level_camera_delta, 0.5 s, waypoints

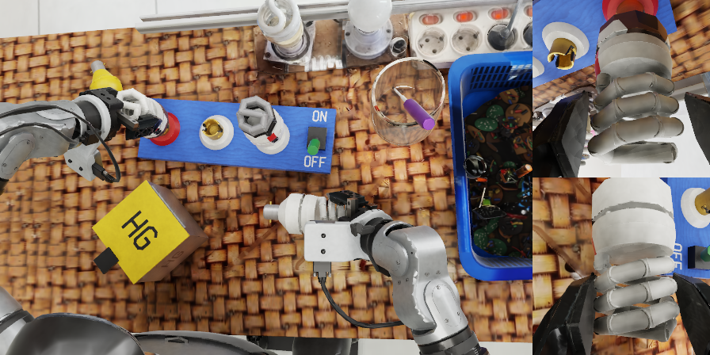R -50 777 65, -56 76 32, 5 -36 93, 52. L -326 729 220, 26 89 37, -82 0 57, 68. Camera 853, -18 97 15, 98 18 0

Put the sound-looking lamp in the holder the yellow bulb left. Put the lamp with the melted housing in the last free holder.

R459494517521477477488 L482462477498498501502
